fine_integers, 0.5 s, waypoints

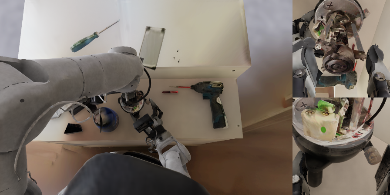R 366 73 49, 64 76 -13, 77 -61 21, 95. L 374 111 176, 0 0 -100, 93 37 0, 63. Camera 194 -4 984, 22 7 -97, 29 -96 0
36649,7313,4924,-17890,-10762,-17279,9452,37381,11143,17565,-17676,-25929,-18,6339

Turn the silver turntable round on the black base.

36636,7337,4936,-17879,-10757,-17273,8122,37544,10982,17472,-21233,-23166,-1,2353
